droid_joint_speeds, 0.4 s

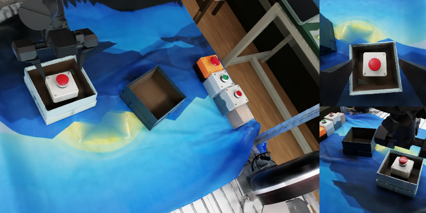R joints -31 121 106 -50 -17 -30, 459 -218 147, 50 5 -87, 5 -100 -2, 86. Camera 835 -361 759, -28 48 -83, 42 84 35

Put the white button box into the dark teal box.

[0.00, -0.01, -0.08, 0.07, 0.00, 0.01, 0.00]
